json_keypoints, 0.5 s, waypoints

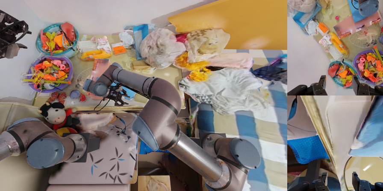R 321 128 99, -12 -73 -67, 98 -19 2, 50. L 408 454 606, 64 13 -76, -70 52 -49, 53. Camera 73 16 942, 32 -1 -95, 0 -100 1
{"right": {"points": [335.8, 215.0, 179.5, 286.6, 134.0, 98.1, 355.1, 121.1, 99.4]}, "left": {"points": [331.9, 438.6, 696.8, 383.0, 473.2, 587.6, 433.6, 435.1, 623.4]}}

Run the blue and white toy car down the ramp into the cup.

{"right": {"points": [344.9, 208.5, 191.7, 293.6, 129.4, 109.7, 362.0, 114.8, 110.7]}, "left": {"points": [332.0, 438.5, 697.0, 383.2, 472.9, 587.8, 433.6, 435.1, 623.6]}}
